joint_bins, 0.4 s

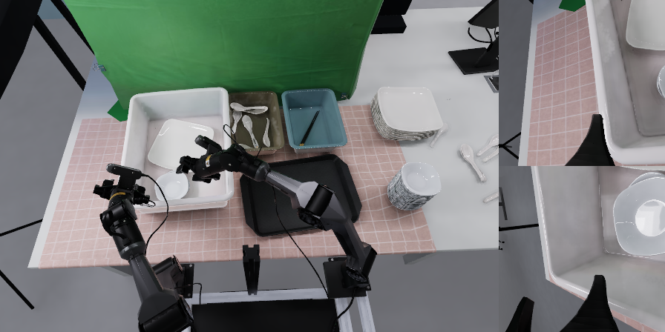R joints 55 124 -120 22 46 54, 290 229 214, 15 72 -67, -7 -67 -74, 59. L joints 28 47 -46 -6 44 46, 231 407 263, 69 32 -66, -6 -87 -48, 60. Camera -159 36 1055, 48 -1 -87, -4 -100 -1

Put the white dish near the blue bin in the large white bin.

128 127 130 129 127 127 153 128 128 128 128 128 128 152
